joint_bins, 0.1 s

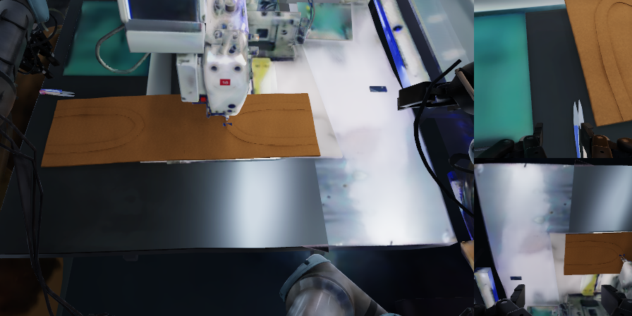R joints 45 -126 111 -94 -70 -42, 375 -362 415, 46 3 -89, -2 100 2, 88. L joints 101 -36 49 -96 -111 -71, 769 497 74, -5 -37 -93, -99 11 1, 47. Camera 7 2 871, 49 -6 -87, -3 -100 5

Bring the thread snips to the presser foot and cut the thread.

128 128 128 128 128 128 255 130 128 130 128 123 131 107
